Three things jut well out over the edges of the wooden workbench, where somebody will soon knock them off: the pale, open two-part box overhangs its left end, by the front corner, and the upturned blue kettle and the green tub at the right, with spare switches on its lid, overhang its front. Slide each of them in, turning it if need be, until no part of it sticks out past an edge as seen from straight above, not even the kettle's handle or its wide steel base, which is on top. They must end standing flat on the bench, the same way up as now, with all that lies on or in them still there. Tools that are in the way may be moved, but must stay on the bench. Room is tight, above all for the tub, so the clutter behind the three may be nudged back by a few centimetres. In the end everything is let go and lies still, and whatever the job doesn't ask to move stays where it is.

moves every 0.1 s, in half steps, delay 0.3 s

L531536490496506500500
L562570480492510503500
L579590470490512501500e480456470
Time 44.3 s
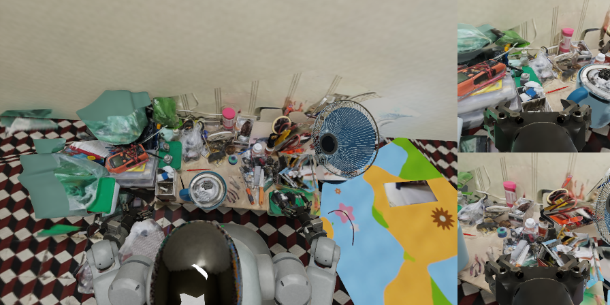C567 R571777312476556579596502528097e558740163 L403775307522563574596501471097e420741163

L579590472490514501500e459454475
L581594468488514501500
L579592470488514501500
L584588476488514501500e459494507
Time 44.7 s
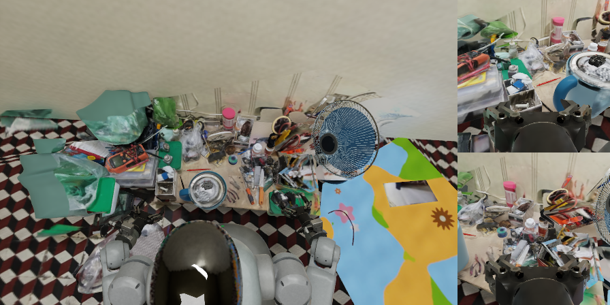C567 R571777312476556579596502528097e558740163 L414788304525567570593502464097e419737161

L584586482490514503500e450502516
L589580487492512501500
L588574495494506499500
L587564506
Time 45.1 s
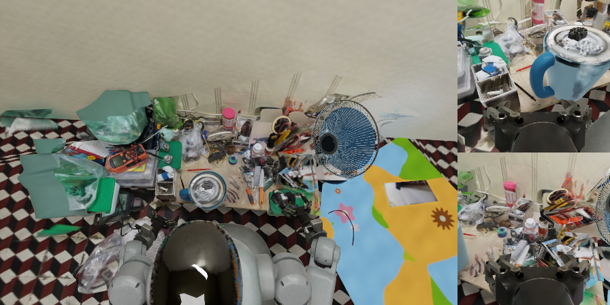C567 R571777312476556579596502528097e558740163 L430805299529572562590502456097e413735160

L590560507e499534528
L578550511e490532531
L569544508
L549530508
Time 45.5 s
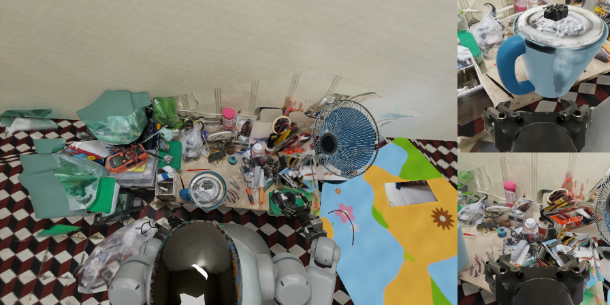C567 R571777312476556579596502528097e558740163 L447819300531574559588501453097e413741165

L535522506e490516519
L514512502e482508514
L506506499
hold
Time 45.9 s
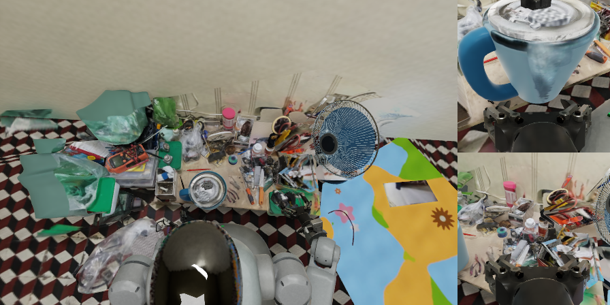C567 R571777312476556579596502528097e558740163 L459826302532574559588500452097e414746170

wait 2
L508506515
L516510530
L518510536
L518510530e484524536
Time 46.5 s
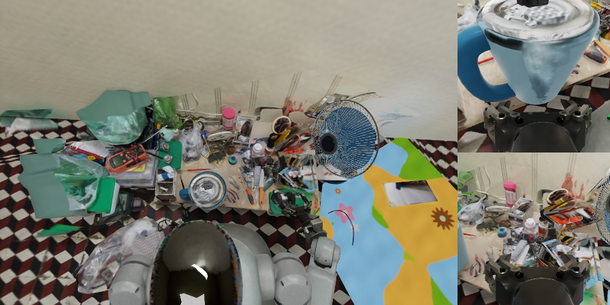C567 R571777312476556579596502528097e558740163 L461827302532574559588500452097e412748172

L507506525500506500500e460518539
L497502523500514502500
L487502526500518502500
L484500534502520502500
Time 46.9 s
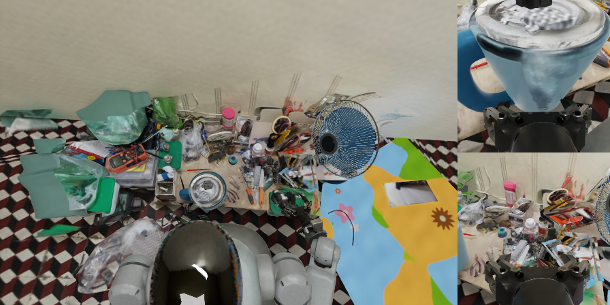C567 R571777312476556579596502528097e558740163 L464829309532574559588500452097e411753178

L479498543502522502500
L481498547502524502500
L482496551502526502500
L484496552502526500500
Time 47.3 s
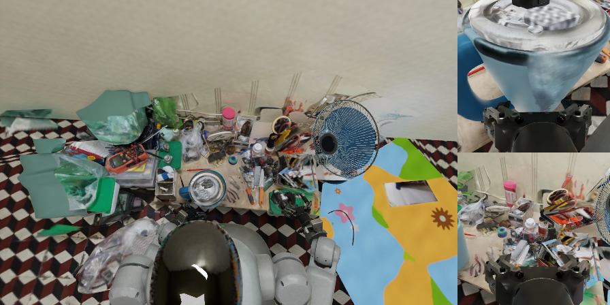C567 R571777312476556579596502528097e558740163 L463830313540575553580500440097e401755187

L488496554502528500500
L490500554502528502500
L492500553502528502500
L494500551502528500500
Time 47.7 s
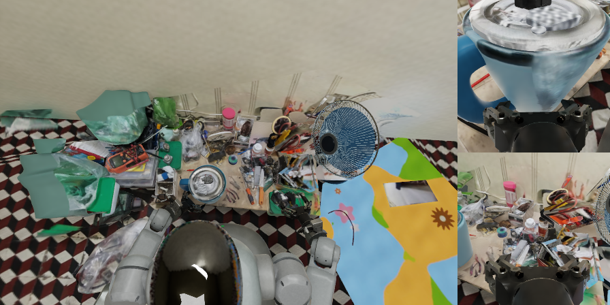C567 R571777312476556579596502528097e558740163 L461829322550575544567500425097e391757202

L496500549502526500500
L497502543500522502500
L498502531500514502500
L499500526502512500500
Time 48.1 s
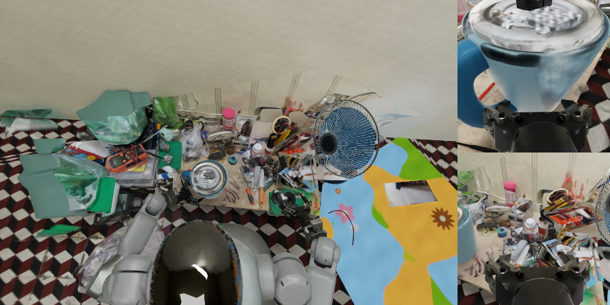C567 R571777312476556579596502528097e558740163 L461829331558574533550500413097e385758219

L501500522500512500500
L501500522500510500500
L500498518502508500500
L499498512
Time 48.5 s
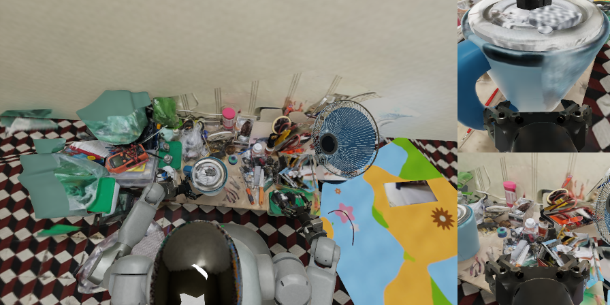C567 R571777312476556579596502528097e558740163 L461829337562574526539500408097e384758230

L499498512502504500500
L502498514500506500500
L502498516500506500500
L504498516502506500500
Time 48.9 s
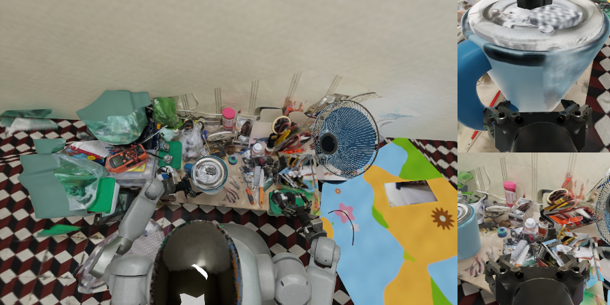C567 R571777312476556579596502528097e558740163 L461830339563574523534500406097e384758235

L505498511
L503498510
L503496506
L502496504
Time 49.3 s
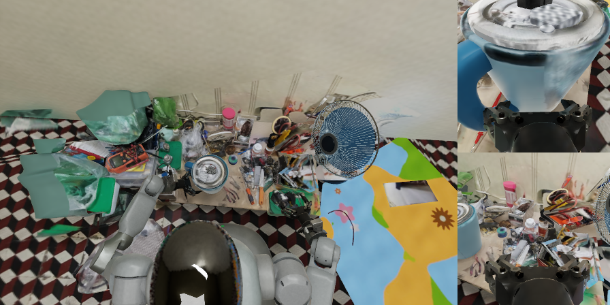C567 R571777312476556579596502528097e558740163 L461830341563575520530500405097e384757239

L502496504
L502496504
L502496504
L502496504
L502496504
L502496504
L504498503
L502498502
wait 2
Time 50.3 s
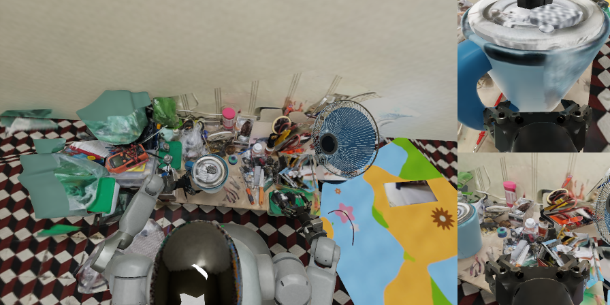C567 R571777312476556579596502528097e558740163 L461830342564574521530501405097e384757240

hold
L498498504500510500500
L499498508500518500500
L495502509500520502500
L495508505498520502500
L494510503496518500500
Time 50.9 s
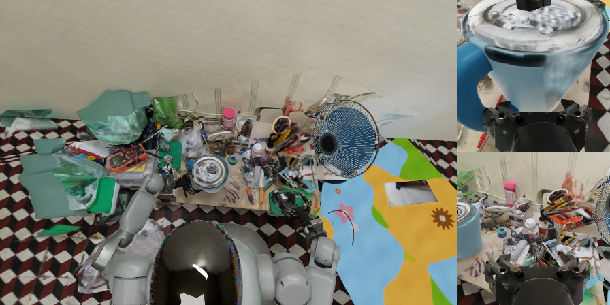C567 R571777312476556579596502528097e558740163 L462829343565574518526501403097e384757242

L497508504498518500500
L497510504498520502500
L496508502498516502500
L498508498496506500500
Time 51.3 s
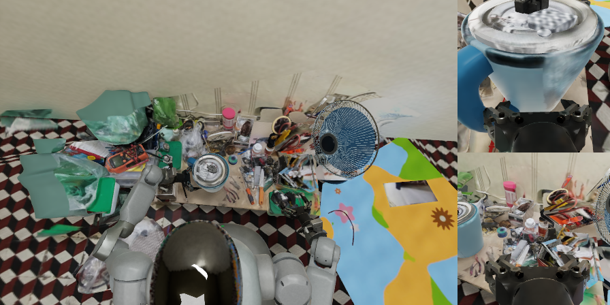C567 R571777312476556579596502528097e558740163 L461828345567574510512502401097e385756251

L497510492
L499508492
L499508492
L499508492
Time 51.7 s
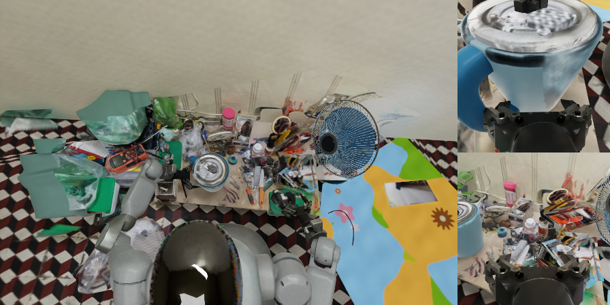C567 R571777312476556579596502528097e558740163 L461828347567574504504502400097e387755257

L499508492
L499508492
L497506494
L500504496
L500502496
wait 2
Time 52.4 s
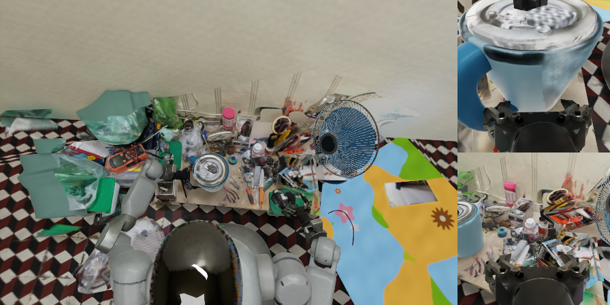C567 R571777312476556579596502528097e558740163 L461829346567574503504501400097e386755256

L477478491500492500460
L454452483500482500460
L441438479502480502460
L445436478504480502464
L444442466504466500476
L438448457502450498487
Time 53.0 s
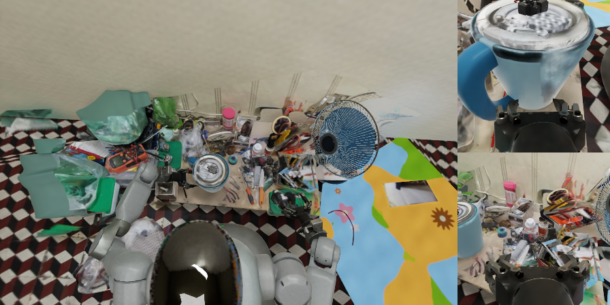C567 R571777312476556579596502528097e558740163 L455824344566574508513499401062e381753249

L441452445502448498500
L441448447504448498500
L439454449504448498500
L438460451504448498500
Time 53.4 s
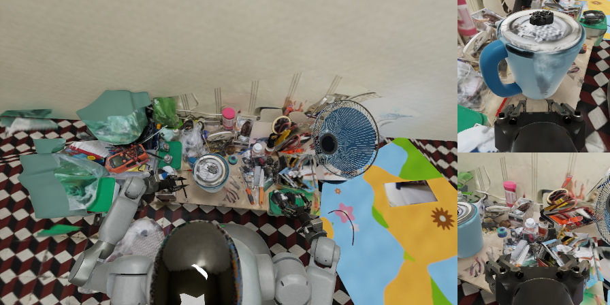C567 R571777312476556579596502528097e558740163 L442814337561574528541500409033e372747227

L437472459504448498500
L435480465504446500500
L434490474504446500500
L437496479504446498500e581500420
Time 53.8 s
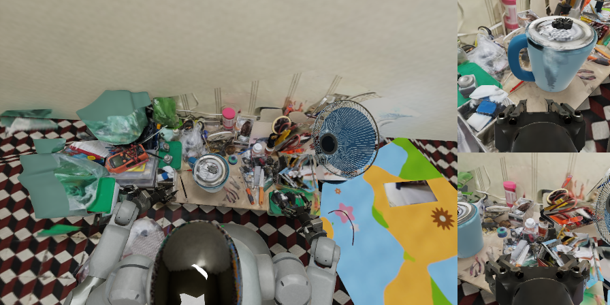C567 R571777312476556579596502528097e558740163 L428807327547572550573501431033e376742198

L434506484502446498500e583506438
L434512484502446500500
L440512489504452500500
L448510490502458498500
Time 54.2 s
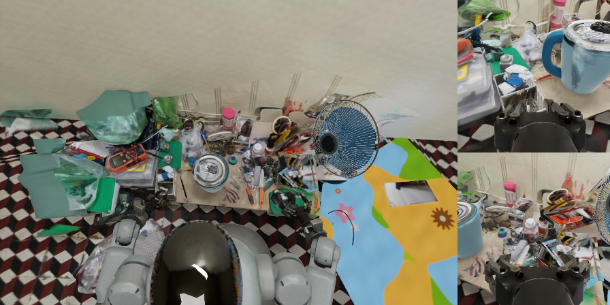C567 R571777312476556579596502528097e558740163 L414806321524571566594501465033e392743179

L461506495502470500500e523500489
L474502499502480500500e493492495
L490504497500494500500
hold
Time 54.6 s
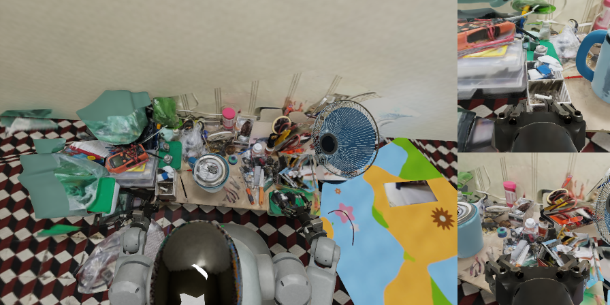C567 R571777312476556579596502528097e558740163 L403809318502570571600501497033e409746172

hold
hold
hold
hold
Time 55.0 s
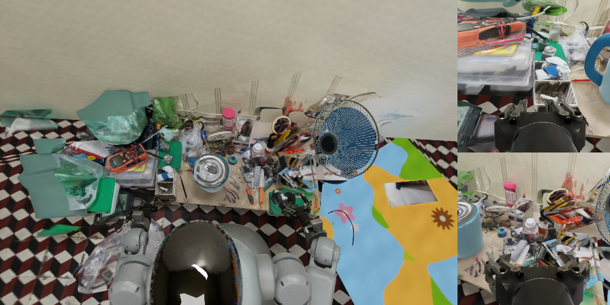C567 R571777312476556579596502528097e558740163 L401809318498570572600500503033e408746171

hold
L522498499
L546498497
L576498499
L589498501e495502505
L588502512e482510516
L579506519
L553514526
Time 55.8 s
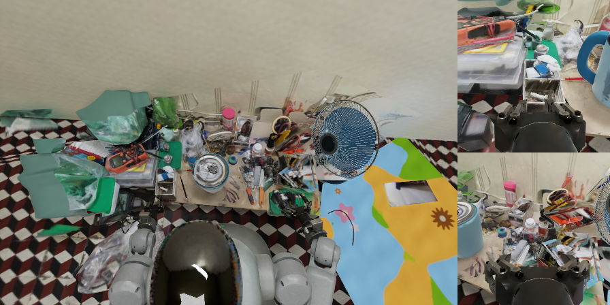C567 R571777312476556579596502528097e558740163 L410810317497570571600501503033e411747171

L534522528e484526536
L512530535e469524544
L505532540
L499534538
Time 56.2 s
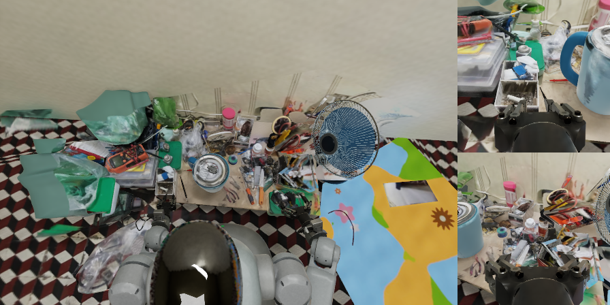C567 R571777312476556579596502528097e558740163 L423812321498570572600500503033e410750176

L498532536
L502526530e474514539
L503520524e470508534
L500512516
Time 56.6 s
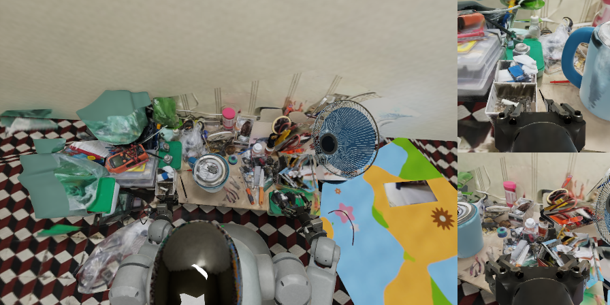C567 R571777312476556579596502528097e558740163 L423818328498570572600501503033e406755184

L501510510
L501504506
Le491500507
L502498504e491500505
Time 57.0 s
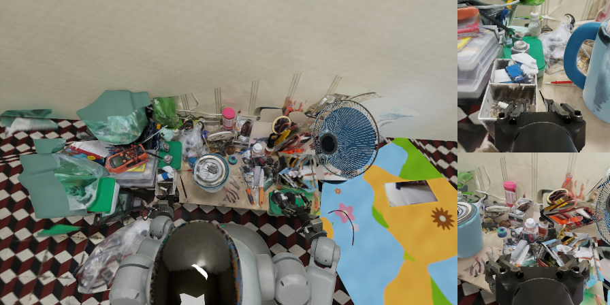C567 R571777312476556579596502528097e558740163 L423821332498570572600500503033e403757189

L500498504
hold
hold
hold
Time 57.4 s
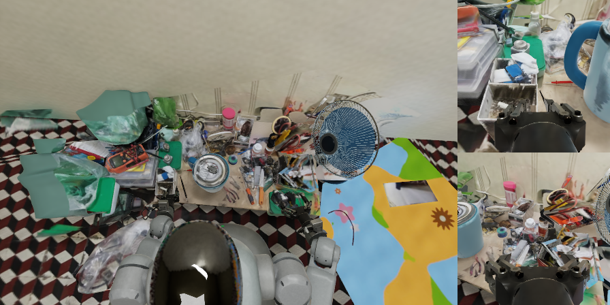C567 R571777312476556579596502528097e558740163 L423822332498570572600500503033e402757190

hold
hold
L500500500500500500468
L500500500500500500468
L500500500500500500479
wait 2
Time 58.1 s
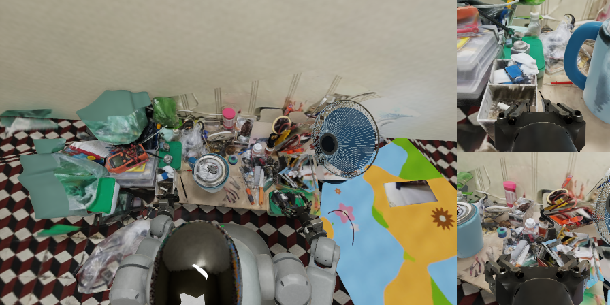C567 R571777312476556579596502528097e558740163 L423822333498570572600500503013e402757190

hold
hold
hold
hold
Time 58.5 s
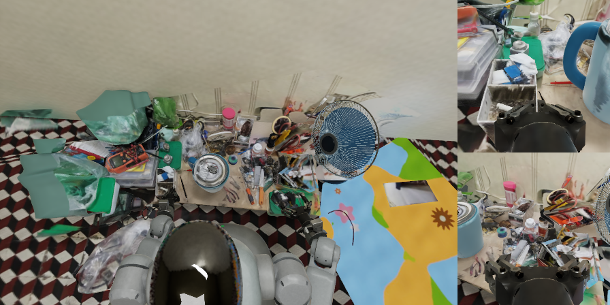C567 R571777312476556579596502528097e558740163 L424822333498570572600500502003e402757190

L504500500
L510500497
L522500497
L532500496500502500499
L546500497500506498499e489500509
L556500495500506496499e487500512
L560500495500508496499
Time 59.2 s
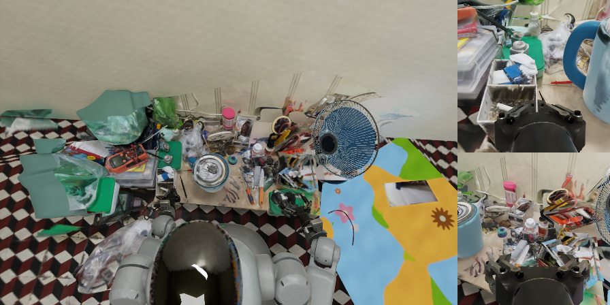C567 R571777312476556579596502528097e558740163 L424822332496569572600502503003e402757190

L560500497500508496499
L544500497500504496499
L540500497500504496499
L538500499e493502511
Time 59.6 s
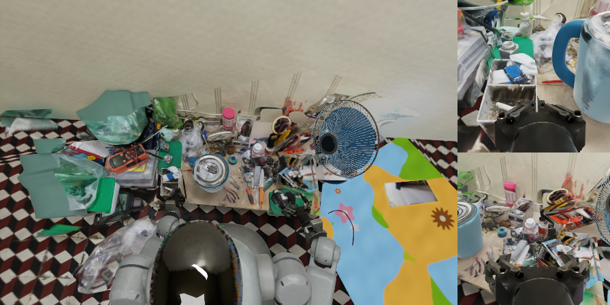C567 R571777312476556579596502528097e558740163 L432822332498569572600503500002e401758192

L542500499500504496499e490502513
L538500499500506496499
L530500498
L528500499
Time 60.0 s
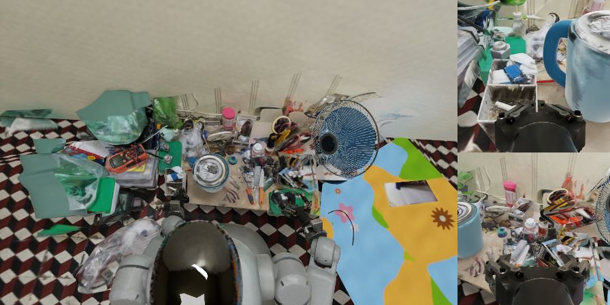C567 R571777312476556579596502528097e558740163 L437822332499570572600502499002e402759193

L526500499
L524500499e487500512
L524500499500504496499e484498514
L524500499500506498499
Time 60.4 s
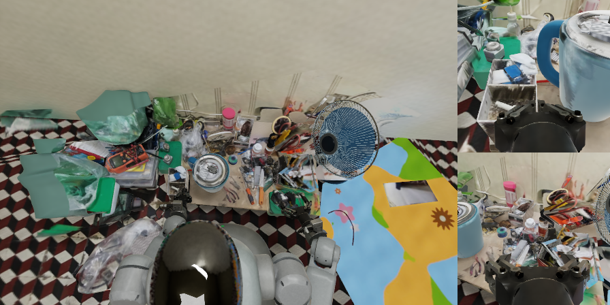C567 R571777312476556579596502528097e558740163 L440822332500570572600502498002e401759195

L524500499
L520500498
L516500498
L516500498
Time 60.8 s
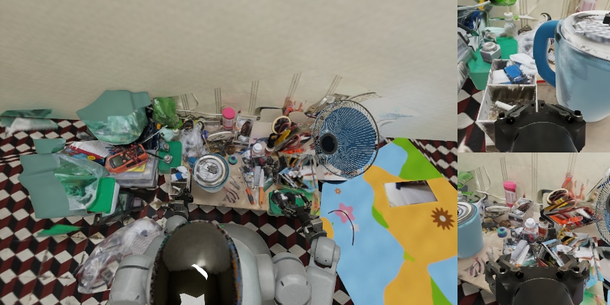C567 R571777312476556579596502528097e558740163 L442822332501570572600502497002e400759197

L516500498
L514500498
L510500499
L508500499
L508500499
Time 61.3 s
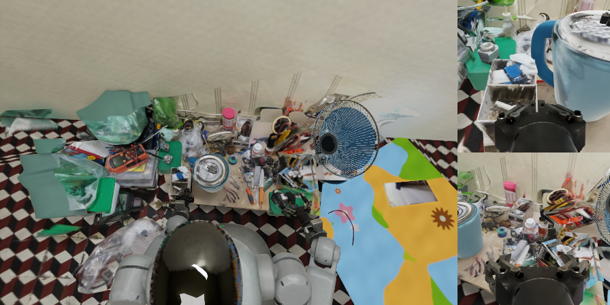C567 R571777312476556579596502528097e558740163 L443822332501570572600502496002e400760197

L506500499
L506500499
L506500499
L506500499
L506500499
L506500499
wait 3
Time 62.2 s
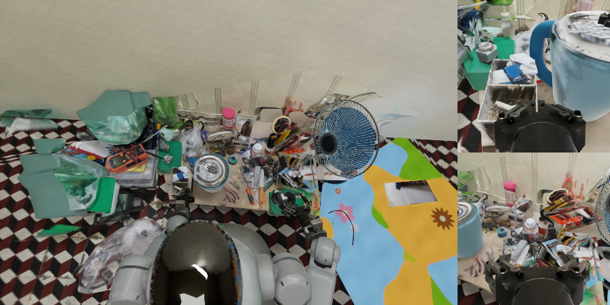C567 R571777312476556579596502528097e558740163 L444822332502570572600501496003e400760197

hold
R504534469500512500500 L500500500500500500525
R507568439500522500500 L500500500500500500525
R502590417498528504500e408422438 L498500500500500500520
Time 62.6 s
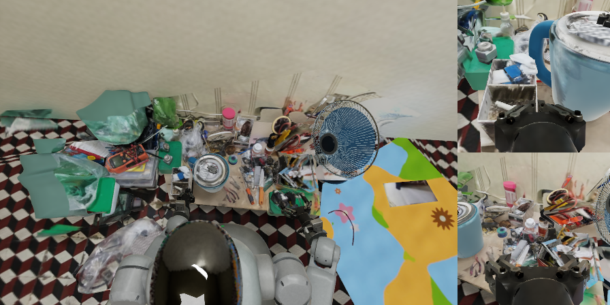C567 R571777312476556579596502528097e557739162 L445822332502570572600501496002e400760197

R504590417499528506500e437414447 L492498501502498500505
R500598419497528506500 L493490491e476490503
R501602427498530504500 L492486481e469484498
R495608440498524504500e506468485 L495476472
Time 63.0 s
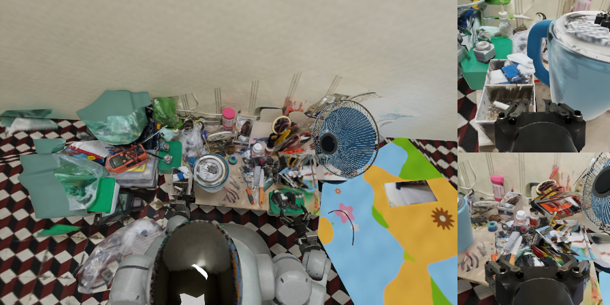C567 R574788301488554583599501513097e544730155 L445822332503570572600500495026e400760197

R492614451497518504500e514498498 L496470468
R494616470497508504500 L495460456
R496618484 L490452449
R500604496e553544524 L479446446500504502500e446444466
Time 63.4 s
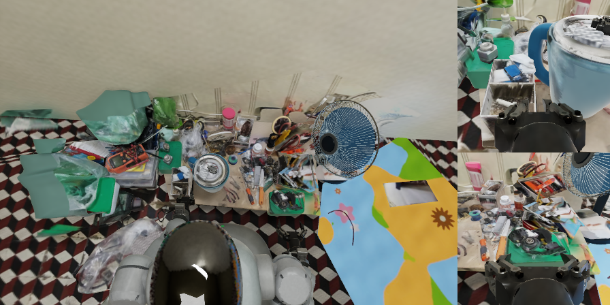C567 R576807289504554584600502494097e541721150 L445819328503569572600500496026e396756195

R498592500e565536524 L468444447500510502500e424426473
R494566503 L459448461502512502500
R496548502 L460458467502512502500
R500524500e549502508 L465470478500508502500
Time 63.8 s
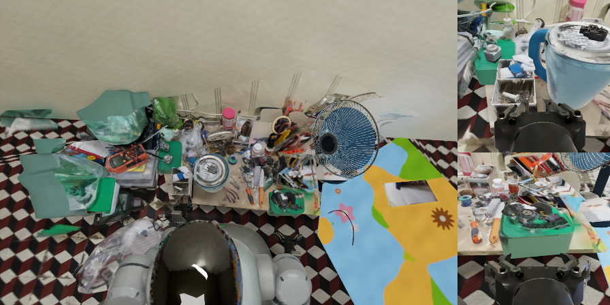C567 R577828287505554584600503491097e546728153 L443810317505570571600500494026e389748188

R500510500e563488505 L474478485500506502500
R494504499 L485486496
R494504499 L492494499e485488506
R498502496 L496498502e491494507
